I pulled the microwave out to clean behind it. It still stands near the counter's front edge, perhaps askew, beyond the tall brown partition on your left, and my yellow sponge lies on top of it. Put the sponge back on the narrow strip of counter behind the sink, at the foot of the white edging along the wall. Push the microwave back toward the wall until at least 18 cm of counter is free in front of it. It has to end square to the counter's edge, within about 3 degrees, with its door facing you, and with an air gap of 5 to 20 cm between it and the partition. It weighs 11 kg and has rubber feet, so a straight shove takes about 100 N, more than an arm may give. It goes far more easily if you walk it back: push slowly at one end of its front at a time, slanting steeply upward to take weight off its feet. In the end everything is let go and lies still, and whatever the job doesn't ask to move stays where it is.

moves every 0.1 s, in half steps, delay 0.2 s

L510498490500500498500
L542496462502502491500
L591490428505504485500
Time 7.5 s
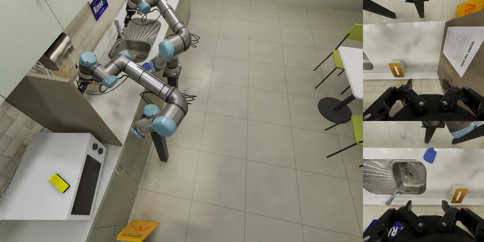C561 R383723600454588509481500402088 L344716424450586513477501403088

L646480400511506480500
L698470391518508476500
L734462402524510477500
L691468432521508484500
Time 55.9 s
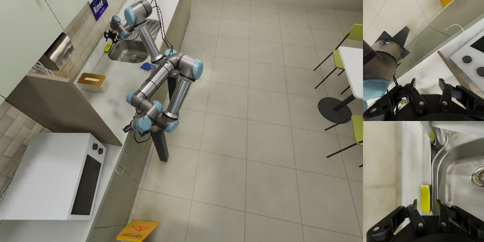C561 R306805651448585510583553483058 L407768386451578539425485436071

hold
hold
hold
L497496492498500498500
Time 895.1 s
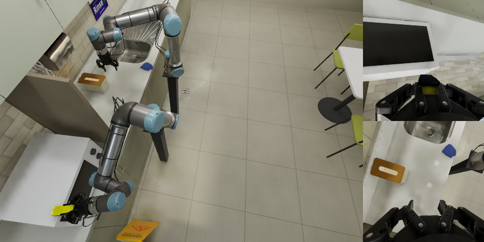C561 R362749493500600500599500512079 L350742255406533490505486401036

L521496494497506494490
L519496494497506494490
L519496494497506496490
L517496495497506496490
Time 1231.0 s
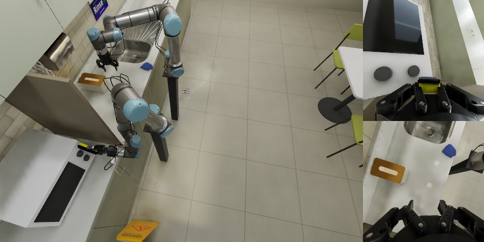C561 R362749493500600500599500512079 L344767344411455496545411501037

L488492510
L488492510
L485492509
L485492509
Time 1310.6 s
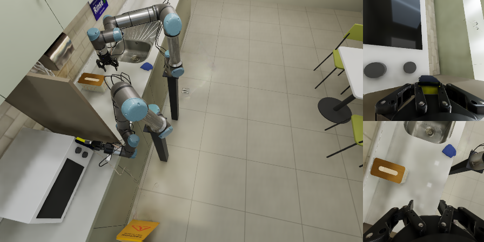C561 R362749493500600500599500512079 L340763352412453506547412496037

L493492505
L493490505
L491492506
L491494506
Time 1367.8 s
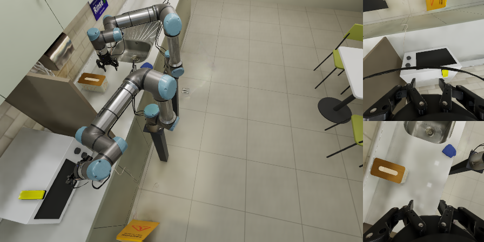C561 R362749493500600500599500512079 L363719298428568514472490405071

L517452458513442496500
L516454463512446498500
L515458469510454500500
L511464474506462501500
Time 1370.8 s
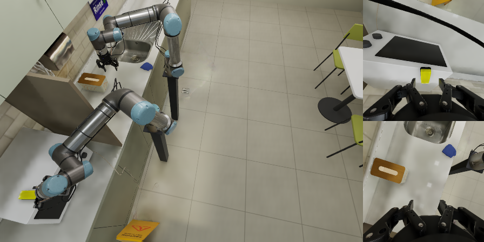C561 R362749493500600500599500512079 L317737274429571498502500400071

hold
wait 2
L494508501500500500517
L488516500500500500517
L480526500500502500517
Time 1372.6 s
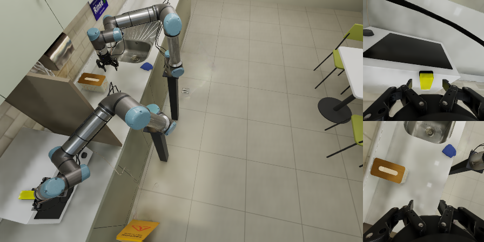C561 R362749493500600500599500512079 L308747273429571499501500400088

L488516500502500500460
L492512501502500500460
L496508501500500500460
L498504500
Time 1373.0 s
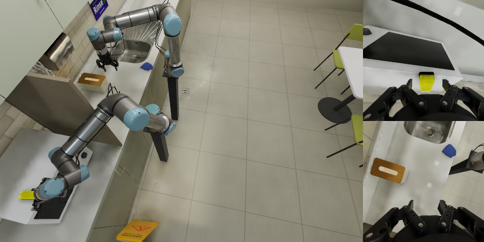C561 R362749493500600500599500512079 L306749273429571499501500400088

L498502500500500500460
L500502500500500500460
L500504502500500500460
L500502502500500500460
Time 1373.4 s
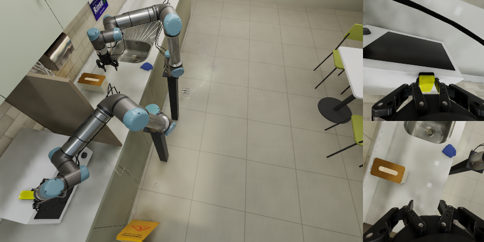C561 R362749493500600500599500512079 L306750273429571499501500400048

L500502502500500500464
L500500500500500500468
L500500500500500500468
L500498500500500500468
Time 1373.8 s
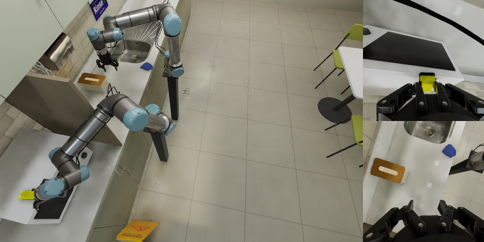C561 R362749493500600500599500512079 L306750274429571499501500400033

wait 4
L500486500
L500474500
L500474500
L500466500
L500460500
L500468500
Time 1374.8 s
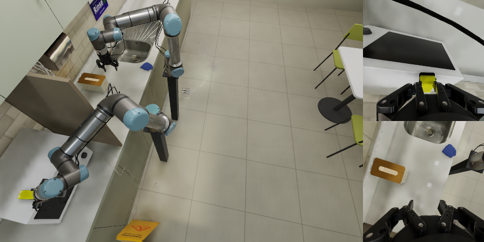C561 R362749493500600500599500512079 L306749274430571499501500400033

L500474500
L500484500
L500490500
L500492500
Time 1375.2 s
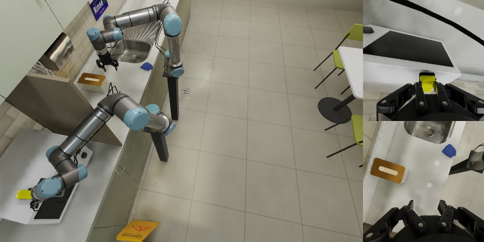C561 R362749493500600500599500512079 L306745274430571499501500400033

L500494500
L500496500
hold
hold
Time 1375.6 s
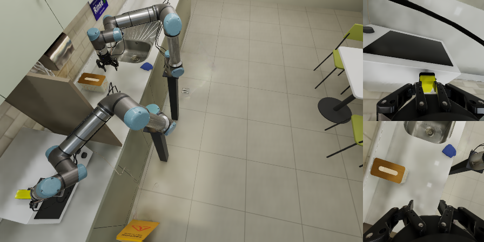C561 R362749493500600500599500512079 L306745274429571499501500400033

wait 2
L509496496
L521490494
L531486492
L539484491
L543482492
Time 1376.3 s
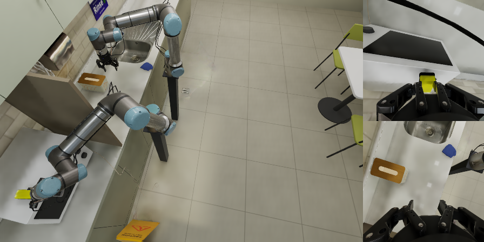C561 R362749493500600500599500512079 L306744274429571499501500400033

L543484492
L535488494
L533488494
L531490494
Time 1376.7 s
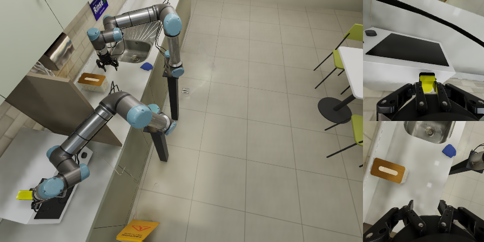C561 R362749493500600500599500512079 L311741272429571499501499400033

L530490495
L530492495
L528492495
L526492495
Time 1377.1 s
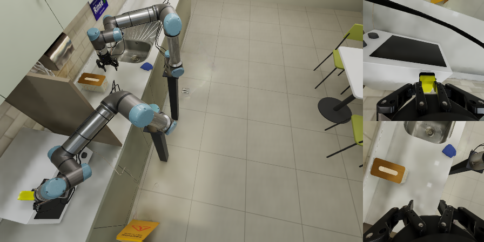C561 R362749493500600500599500512079 L315739271429571499501499400033

L524494496
L522494496
L520494496
L520496496
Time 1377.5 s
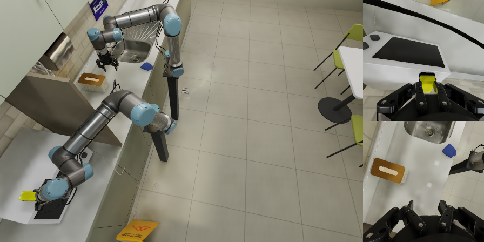C561 R362749493500600500599500512079 L318738271429571499501499400033

L518496497
L516496497
L514496497
L512498498
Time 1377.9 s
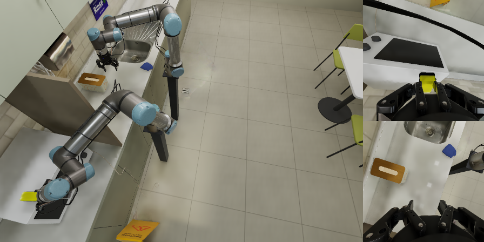C561 R362749493500600500599500512079 L320737270429571499501499400033

L512498498
L510498498
L510498498
L510498498
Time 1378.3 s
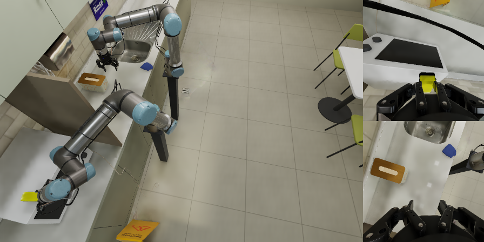C561 R362749493500600500599500512079 L321737270429571499501500400033

L510498498
L510498498
L510498498
L510498498
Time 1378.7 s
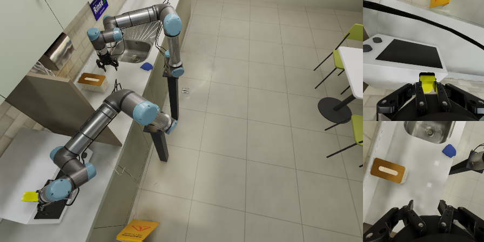C561 R362749493500600500599500512079 L322736270429571499501500400033

L510498498
L508498499
L508498499
L508498499
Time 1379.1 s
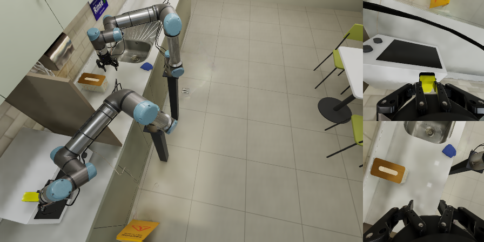C561 R362749493500600500599500512079 L323736270429571499501500400033

L506498499
L506498499
hold
hold
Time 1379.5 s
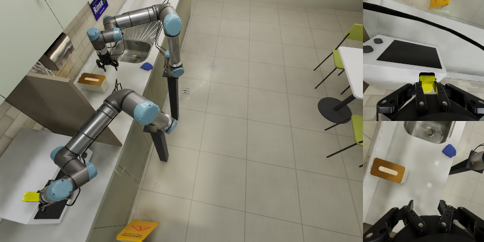C561 R362749493500600500599500512079 L324736270429571499501500400033

L510498508
L532492529501502496490
L568486561502504489490
L612482601505506483490
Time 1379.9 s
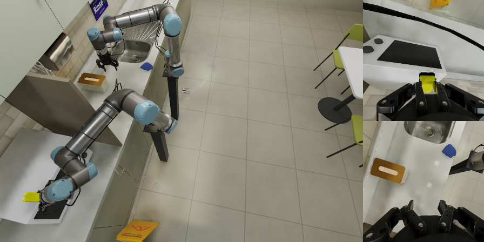C561 R362749493500600500599500512079 L325735270429571499501500400033

L659480644506508477490
L699486687507510472490
L665494657506508477490
L689506687507510474490
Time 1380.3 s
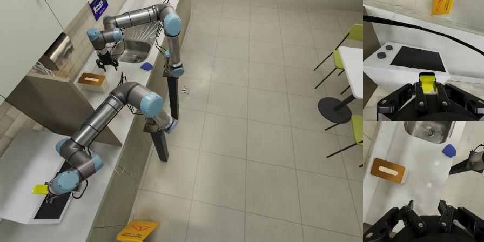C561 R362749493500600500599500512079 L336732280434575501499501400033

L710524716509512472490
L671526678508510476490
L697542708511514474490
L644538655509510480490
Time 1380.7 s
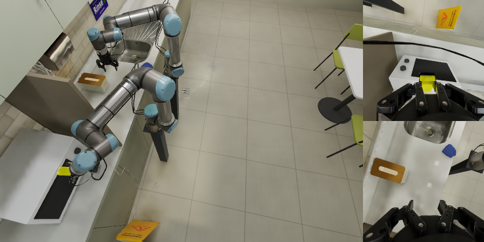C561 R362749493500600500599500512079 L359732303442581506495504400033

L671556688510514478490
L688574714512516475490
L654566677511514480490
L666582693512514479490
